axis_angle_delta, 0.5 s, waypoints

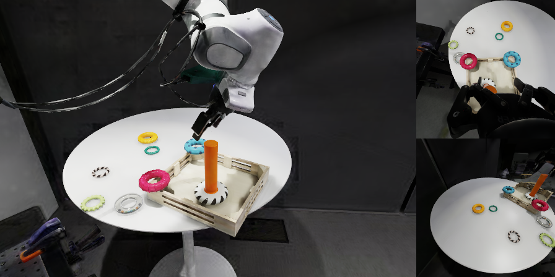R 610 -21 209, -7 49 -87, 98 19 3, 88. Camera 184 -484 528, 61 64 -48, 72 -69 -1

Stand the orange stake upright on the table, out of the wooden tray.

position: -0.5 -5.3 -2.0; rotation: 0.80 0.59 0.12 4.5; gripper: 8.7
